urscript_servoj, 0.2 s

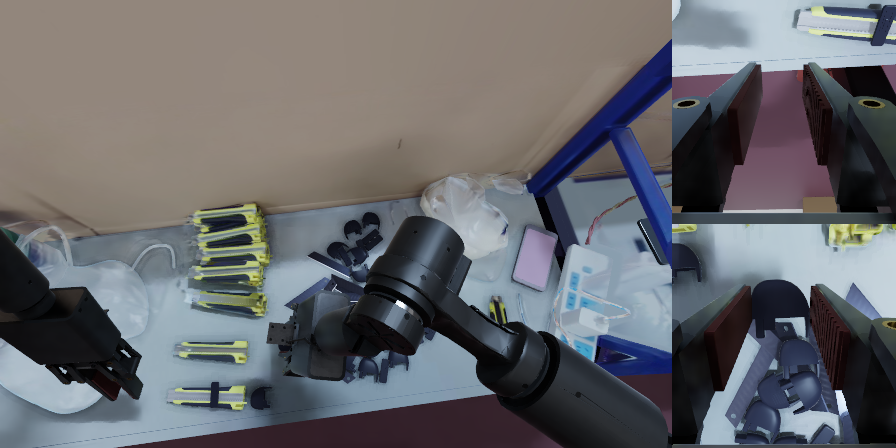R joints -19 86 52 -55 60 83 -27, 477 99 87, 3 34 -94, 99 -11 0, 35. L joints 26 73 -73 -67 -67 132 -57, 410 338 129, -42 -2 -91, 4 -100 0, 25. Camera 435 17 723, 36 0 -93, -2 -100 -1
servoj([-0.3355, 1.4944, 0.9092, -0.9548, 1.0480, 1.4456, -0.4746]) # right
rq_move(150) # right
servoj([0.4621, 1.2670, -1.2813, -1.1702, -1.1672, 2.3075, -0.9934]) # left
rq_move(179) # left

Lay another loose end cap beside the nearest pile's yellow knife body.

servoj([-0.2560, 1.6376, 0.9321, -0.7148, 1.0163, 1.3938, -0.5950]) # right
rq_move(171) # right
rq_move(177) # left
